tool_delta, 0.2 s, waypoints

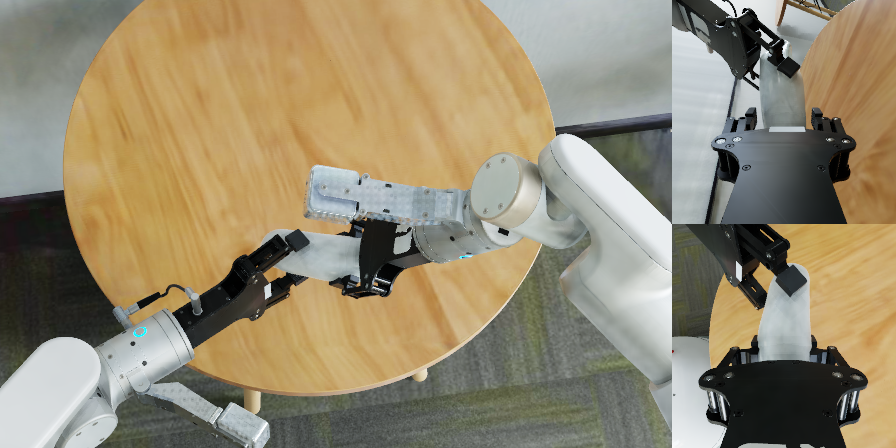R 12 932 300, -58 81 8, 12 -1 99, 39. L -45 938 300, 79 17 59, -3 97 -24, 59. Camera 1056, 0 94 34, 100 0 0

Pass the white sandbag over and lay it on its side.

R500500500500500500481 L500501507500500500498
